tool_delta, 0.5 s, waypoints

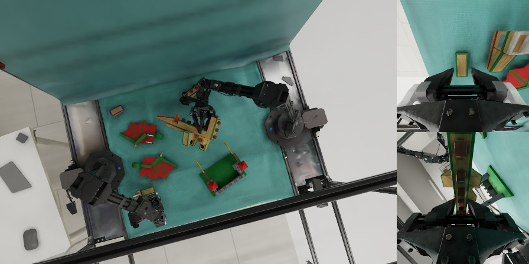R 26 1289 164, -10 16 -98, 53 84 8, 31. L -180 1470 -189, 0 100 1, -30 -1 95, 49. Camera 1495, 1 99 12, 100 -1 0

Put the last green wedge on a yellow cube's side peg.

R500500500500500500469 L500500504500500500459
